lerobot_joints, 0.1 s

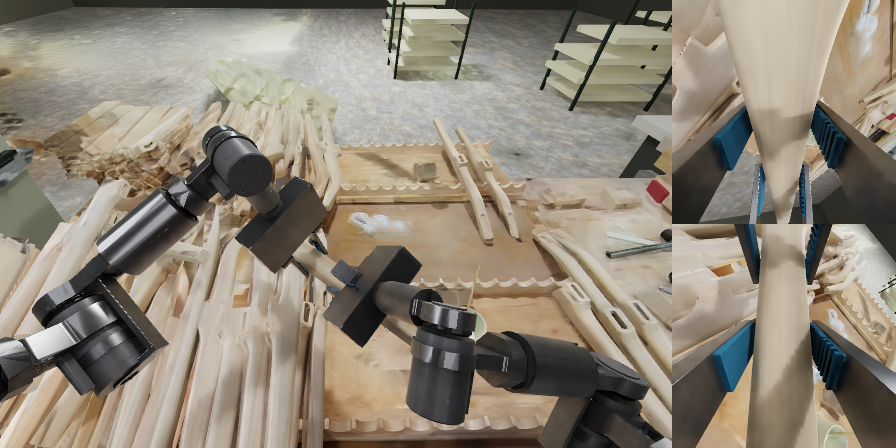R joints 152 -97 17 98 19 -90 -150, 432 -14 246, 67 32 -67, 68 -62 38, 43. L joints -146 -107 134 -69 -33 96 -102, 486 46 245, 19 -33 -93, 69 -62 36, 48. Torso joints 360. Base. Camera 56 0 718, 75 0 -66, 0 -100 1
{"right_j1.pos": 151.8, "right_j2.pos": -97.1, "right_j3.pos": 16.7, "right_j4.pos": 97.8, "right_j5.pos": 18.8, "right_j6.pos": -90.3, "right_j7.pos": -150.4, "right_grip.pos": 58, "left_j1.pos": -146.1, "left_j2.pos": -106.8, "left_j3.pos": 134.0, "left_j4.pos": -68.5, "left_j5.pos": -33.1, "left_j6.pos": 95.5, "left_j7.pos": -102.3, "left_grip.pos": 65, "t1.pos": 360.0, "forward.pos": 0.0, "left.pos": 0.0, "turn_left.pos": 0.0}

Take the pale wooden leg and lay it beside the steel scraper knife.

{"right_j1.pos": 151.8, "right_j2.pos": -97.1, "right_j3.pos": 16.7, "right_j4.pos": 97.8, "right_j5.pos": 18.8, "right_j6.pos": -90.3, "right_j7.pos": -150.4, "right_grip.pos": 0, "left_j1.pos": -146.1, "left_j2.pos": -106.8, "left_j3.pos": 134.0, "left_j4.pos": -68.5, "left_j5.pos": -33.1, "left_j6.pos": 95.5, "left_j7.pos": -102.3, "left_grip.pos": 15, "t1.pos": 360.0, "forward.pos": 0.0, "left.pos": 0.0, "turn_left.pos": 0.0}
